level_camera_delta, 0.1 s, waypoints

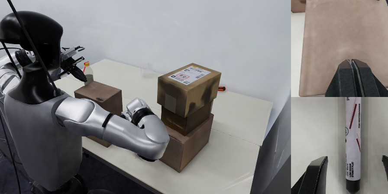R -36 544 593, -20 93 30, 83 0 55, 41. L -233 352 724, 74 51 -43, -59 18 -79, 0. Camera 595, 0 51 86, 100 -1 0

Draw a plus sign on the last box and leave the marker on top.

R502499500501499500499 L500500501500501500500
